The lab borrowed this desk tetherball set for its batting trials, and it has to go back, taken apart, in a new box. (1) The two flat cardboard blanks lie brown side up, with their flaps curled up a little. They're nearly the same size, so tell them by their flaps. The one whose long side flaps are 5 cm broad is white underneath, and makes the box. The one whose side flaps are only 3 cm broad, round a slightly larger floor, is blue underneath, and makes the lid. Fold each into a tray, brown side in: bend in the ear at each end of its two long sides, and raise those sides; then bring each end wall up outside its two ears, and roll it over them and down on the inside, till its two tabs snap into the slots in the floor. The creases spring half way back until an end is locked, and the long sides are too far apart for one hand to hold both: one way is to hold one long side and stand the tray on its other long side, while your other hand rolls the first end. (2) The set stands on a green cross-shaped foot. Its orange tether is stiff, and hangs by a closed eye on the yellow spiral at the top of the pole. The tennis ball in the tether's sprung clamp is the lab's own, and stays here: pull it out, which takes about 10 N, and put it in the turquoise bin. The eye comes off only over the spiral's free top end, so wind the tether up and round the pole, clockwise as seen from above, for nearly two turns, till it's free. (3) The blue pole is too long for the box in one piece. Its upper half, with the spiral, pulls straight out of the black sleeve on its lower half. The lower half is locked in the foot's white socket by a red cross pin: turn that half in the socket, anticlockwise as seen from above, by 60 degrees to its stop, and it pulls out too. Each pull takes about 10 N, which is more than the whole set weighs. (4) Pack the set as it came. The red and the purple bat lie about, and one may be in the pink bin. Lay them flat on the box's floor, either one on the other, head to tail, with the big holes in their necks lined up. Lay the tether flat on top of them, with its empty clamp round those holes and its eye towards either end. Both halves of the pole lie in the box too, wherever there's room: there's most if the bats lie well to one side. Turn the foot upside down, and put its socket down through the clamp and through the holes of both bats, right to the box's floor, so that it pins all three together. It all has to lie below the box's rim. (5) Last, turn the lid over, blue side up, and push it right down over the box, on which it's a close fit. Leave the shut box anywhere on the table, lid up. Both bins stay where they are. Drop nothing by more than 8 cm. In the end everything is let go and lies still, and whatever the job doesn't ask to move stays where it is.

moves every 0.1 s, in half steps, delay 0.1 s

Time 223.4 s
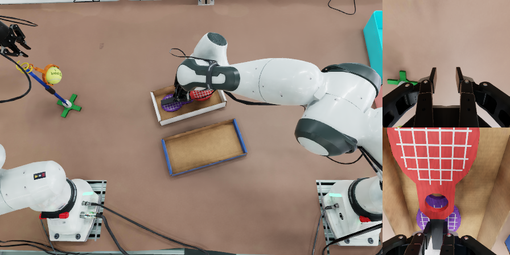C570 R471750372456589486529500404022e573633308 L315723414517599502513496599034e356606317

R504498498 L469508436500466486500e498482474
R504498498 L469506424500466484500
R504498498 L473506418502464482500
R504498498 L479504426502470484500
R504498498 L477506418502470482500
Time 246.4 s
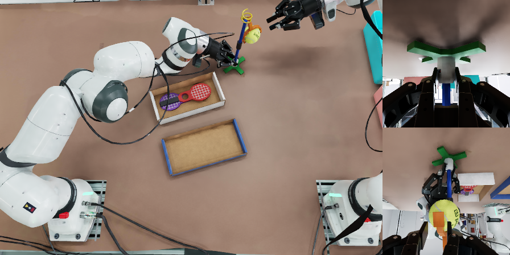C570 R564704427413545482520500402033e627620333 L539752416581558490514498599028e421666335

L496518498494504500490
L496518496494504500490
L496518496494504500490
L498516498
L498516500
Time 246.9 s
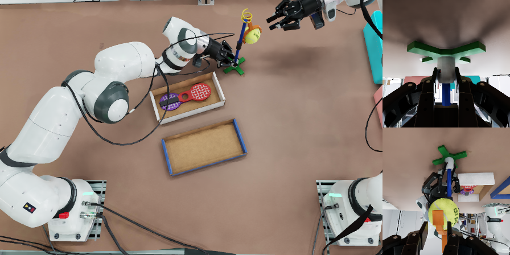C570 R564704427413545482520500402033e627620333 L539752416581558488514500599028e421668335

L498514500
L496514500
L496514498
L496514498
L496514498
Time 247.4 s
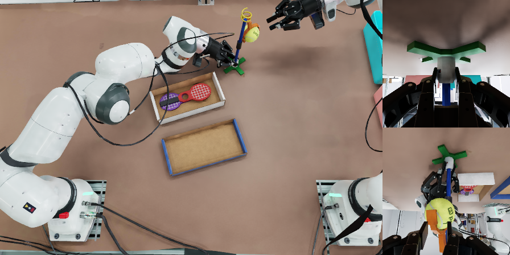C570 R564704427413545482520500402033e627620333 L540752416581557487515501599028e421670335

L496514498
R482508494498502500540 L496514498
R464516491498504500540 L496514498
R450524489500506500540 L496514498
R440532489500508500540 L496514498
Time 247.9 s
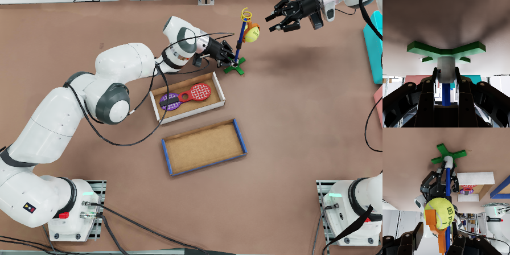C570 R562705427413546482520499402053e626620333 L540752416581557487515501599028e421670335

R440532489500508502529 L496514498
R444528491500508504516 L496514498
R452524495500508504500 L496514498
R460522499502508504500 L496514498
R466520502502506504500 L496514498
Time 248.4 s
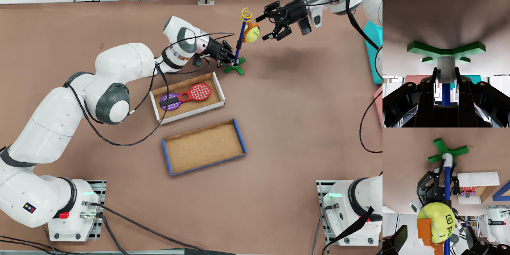C570 R553710424414547482520499402088e622620333 L540752416581557487515501599028e421670335

R476516504502506504500 L496514498
R478514504502506506500 L496514498
R480514506502506506500 L496514498
R478516504502506506500 L496514498
R474518504502506504500 L496514498
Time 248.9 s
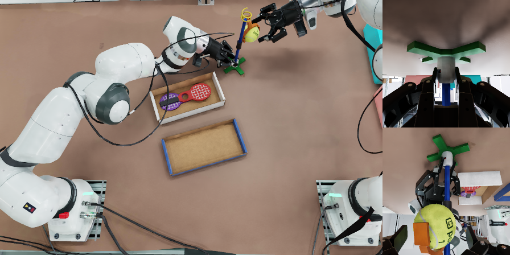C570 R550711423414547482520499402088e621620333 L540752416581557487515501599028e421670335

R472518504502506504500 L496514498
R476516504502506504500 L496514498
R482512506502506504500 L496514498
R490510508502506506500 L496514498
R492508508502506506500 L496514498
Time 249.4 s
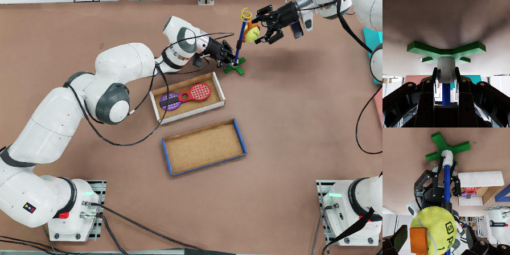C570 R547713423414547482520499402088e620621333 L540752416581557487515501599028e421670335

R492508508502506506500 L496514498
R494508508502506506500 L496514498
R494508504502504504500 L496514498
R496506502 L496514498
L496514498
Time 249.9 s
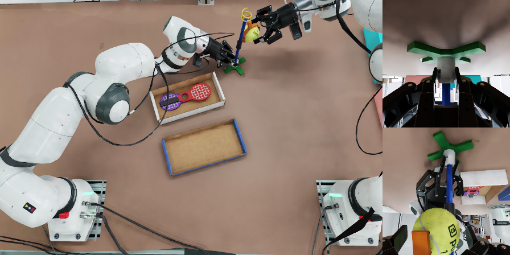C570 R546713424412545484517499402088e620622333 L540752416581557487515501599028e421670335

L496514498
L496514498
L496514498
L496514498
L496514498
L496514498
L496514498
L496514498
L496514498
L496514498
L496514498
L496514498
L496514498
L496514498
L496514498
L496514498
R502498498500500500460 L496514498
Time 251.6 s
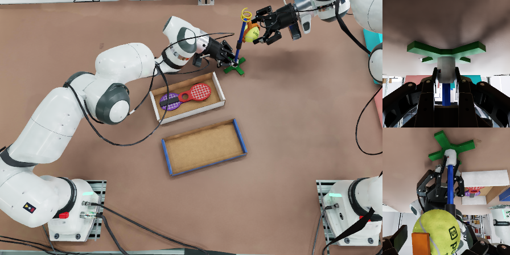C570 R546714424412545484517500402088e620622333 L540752416581557487515501599028e421670335

R502498498500500500460 L496514498
R502500498500500500460 L496514498
R502500498500500500460 L496514498
R500500498500500500460 L496514498
R500500498500500500460 L496514498
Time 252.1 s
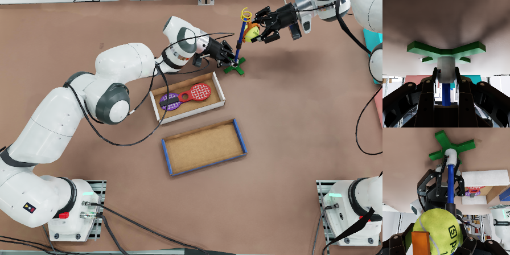C570 R546713424412545485517500401068e620622333 L540752416581557487515501599028e421670335

R500500498500500500460 L496514498
L496514498
L496514498
L496514498
L496514498
L496514498
L496514498
L496514498
L496514498
R504512500 L496514498
R506522502500500498490 L496514498
R510532502500502496490 L496514498
R512542502 L496514498
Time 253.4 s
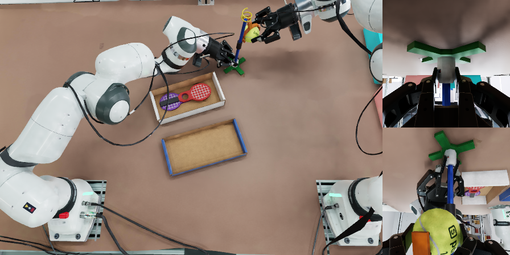C570 R546714424412545485517500401068e620621333 L540752416581557487515501599028e421670335

R512550504500500494490 L496514498
R514558504500500494490 L496514498
R512564506 L496514498
R510568508 L496514498
R510572512498498500490 L496514498
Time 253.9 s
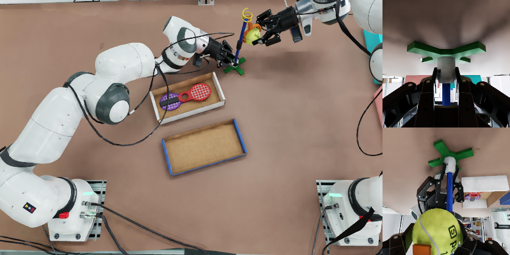C570 R548718424413547486516500401068e620622334 L540752416581557487515501599028e421670335

R508568516 L496514498
R520552522 L496514498
R528536528500498504490 L496514498
R532522530 L496514498
R530512526 L496514498
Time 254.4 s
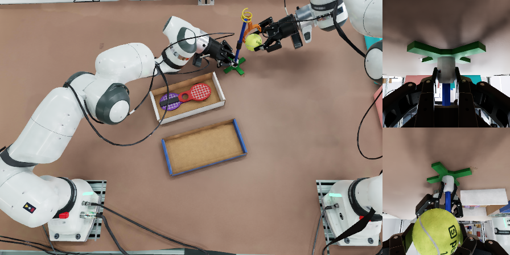C570 R552727424413547486515499401068e621626337 L540752416581557487515501599028e421670335

R526506520500496504490 L496514498
R520506516500494504490 L496514498
R516508512498494502490 L496514498
R516510512498494502490 L496514498
R516512512498494500490 L496514498
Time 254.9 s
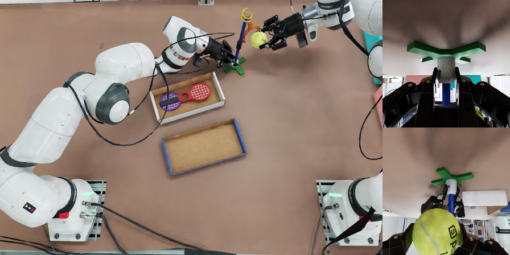C570 R557727426412546488514500401068e624627338 L540752416581557487515501599028e421670335

R518514510498494500490 L496514498
R514514508498492500490 L496514498
R510514506498492500490 L496514498
R506516506498492500490 L496514498
R504516506498492498490 L496514498
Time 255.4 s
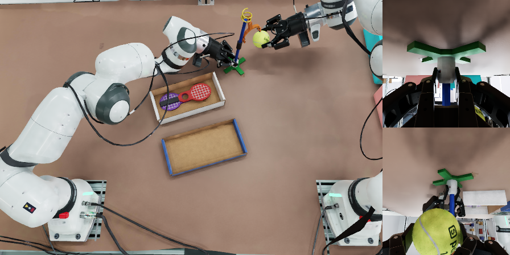C570 R559727427411545488514500401068e625627338 L540752416581557487515501599028e421670335

R502516506498492498490 L496514498
R502516506498492498490 L496514498
R504514506500492498490 L496514498
R504508508 L496514498
R502502510 L496514498
